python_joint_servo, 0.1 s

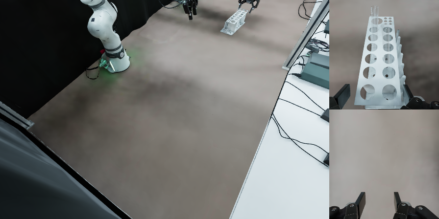R joints 24 -11 24 -134 -8 133 50, 370 -158 274, 25 1 -97, 3 -100 0, 52. L joints 7 26 -8 -118 -50 124 133, 548 374 94, -10 -68 -73, -99 14 1, 88. Camera 859 -1134 859, -36 44 -83, 83 55 -7
right.servo_j([0.420, -0.200, 0.425, -2.342, -0.147, 2.324, 0.870])
right.gripper.move(0.052)
left.servo_j([0.119, 0.449, -0.145, -2.062, -0.872, 2.170, 2.324])
left.gripper.move(0.088)

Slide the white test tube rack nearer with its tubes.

left.servo_j([0.109, 0.434, -0.144, -2.088, -0.871, 2.203, 2.321])
left.gripper.move(0.084)
